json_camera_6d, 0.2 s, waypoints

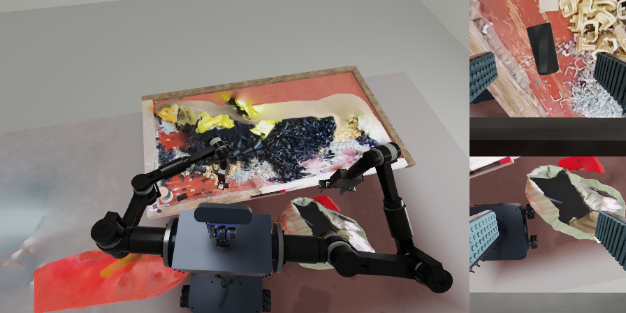R 439 158 1125, -3 44 90, 99 10 -1, 84. L -61 149 1456, -1 47 88, 27 -85 46, 84. Camera 1429, 1 -47 -88
{"right": {"position": [0.439, 0.158, 1.125], "rotation": [0.096, -0.895, 0.437, 0.995, 0.101, -0.011], "gripper": 0.084}, "left": {"position": [-0.061, 0.149, 1.456], "rotation": [-0.964, -0.241, 0.113, 0.266, -0.848, 0.459], "gripper": 0.084}}

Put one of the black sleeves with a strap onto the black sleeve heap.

{"right": {"position": [0.439, 0.158, 1.125], "rotation": [0.097, -0.895, 0.436, 0.995, 0.103, -0.011], "gripper": 0.084}, "left": {"position": [-0.063, 0.152, 1.463], "rotation": [-0.963, -0.243, 0.114, 0.268, -0.848, 0.457], "gripper": 0.048}}
